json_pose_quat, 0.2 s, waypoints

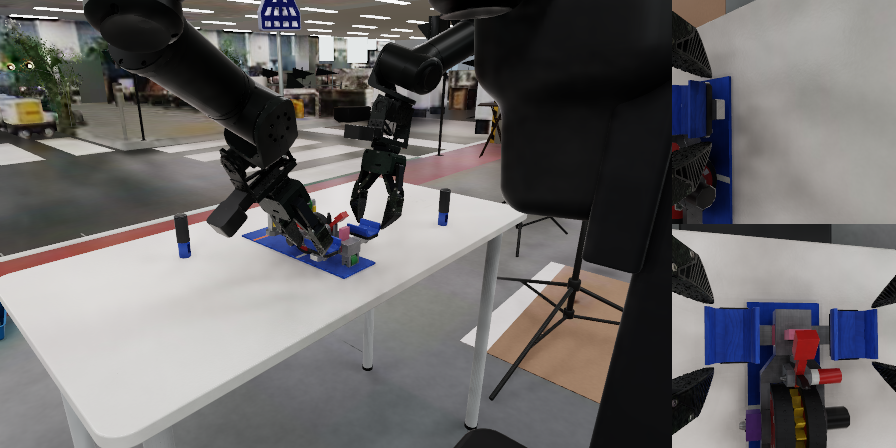R 359 -78 65, -1 27 -96, 100 1 -1, 63. L 357 99 64, 1 -52 -86, 100 0 1, 63. Camera -232 644 403, 65 -68 -34, -72 -70 0
{"right": {"position": [0.359, -0.078, 0.065], "rotation": [0.101, -0.698, -0.703, -0.093], "gripper": 0.063}, "left": {"position": [0.357, 0.099, 0.064], "rotation": [0.192, 0.681, 0.681, -0.188], "gripper": 0.063}}

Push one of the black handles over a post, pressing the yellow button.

{"right": {"position": [0.359, -0.086, 0.094], "rotation": [0.100, -0.697, -0.703, -0.094]}, "left": {"position": [0.377, 0.139, 0.113], "rotation": [0.228, 0.622, 0.733, -0.156], "gripper": 0.064}}
